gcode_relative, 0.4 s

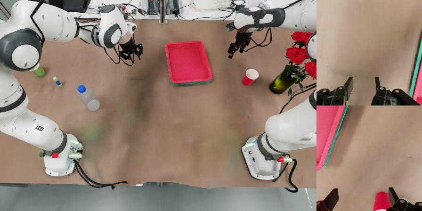R 523 -430 153, -17 0 -98, 58 -81 -10, 88. L 495 160 142, 3 -23 -97, 26 -94 23, 42. Camera -239 5 1034, 43 2 -90, 2 -100 -1

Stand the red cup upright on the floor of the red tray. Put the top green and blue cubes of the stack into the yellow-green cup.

T1 G91 G1 X-25.7 Y-34.5 Z6.1 A-4.3 B1.2 C9.4 S87.2
T2 G91 G1 X-10.4 Y55.6 Z5.9 A1.6 B0.6 C2.0 S42.1
